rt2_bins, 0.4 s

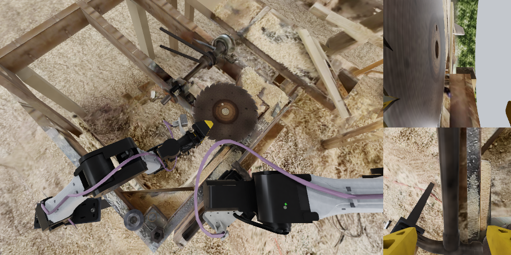R 12 -126 177, -7 6 -100, 79 62 -2, 63. L 252 -110 32, 50 -86 -3, 1 -3 100, 94. Camera 55 6 722, 29 -8 -96, -10 -99 5

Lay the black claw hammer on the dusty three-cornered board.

0 128 128 128 128 128 128 88 128 128 128 128 128 128 0
